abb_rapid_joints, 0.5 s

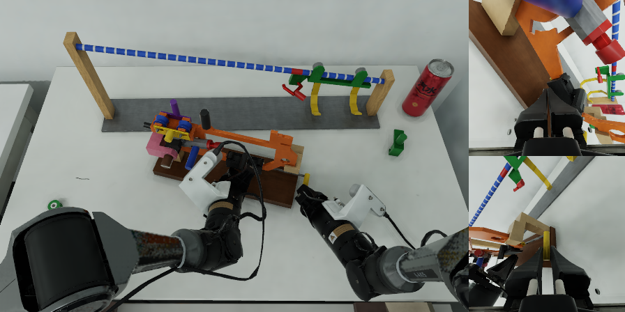R joints 40 99 -12 22 -54 51, 284 -139 54, 82 30 -49, -18 -68 -71, 10. L joints -64 114 -51 -77 -47 -23, 328 11 53, 86 -8 -51, 36 -61 70, 0. Camera -4 -7 705, 50 2 -87, 1 -100 -1
T_ROB_R: MoveAbsJ [40.1,99.1,-11.6,22.2,-54.4,51.1], vmax, fine, tool0;
T_ROB_R: g_MoveTo 10.5;
T_ROB_L: MoveAbsJ [-63.6,114.2,-50.5,-77.3,-47.4,-23.0], vmax, fine, tool0;
T_ROB_L: g_MoveTo 0.0;

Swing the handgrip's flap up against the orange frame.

T_ROB_R: MoveAbsJ [43.3,101.2,-12.3,26.3,-58.4,49.7], vmax, fine, tool0;
T_ROB_R: g_MoveTo 0.0;
T_ROB_L: MoveAbsJ [-63.5,114.2,-50.6,-77.2,-47.9,-23.3], vmax, fine, tool0;
